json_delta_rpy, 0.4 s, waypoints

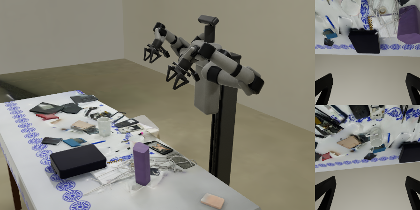R 271 -231 413, 54 7 -84, -7 100 4, 89. L 323 263 408, 55 -14 -82, 2 99 -15, 89. Camera 928 1694 865, -33 -88 -34, -94 35 0

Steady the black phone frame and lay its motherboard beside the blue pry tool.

{"left": {"position": {"x": 62.6, "y": 6.6, "z": -21.4}, "rotation": {"roll": -5.9, "pitch": 1.7, "yaw": -2.2}}}
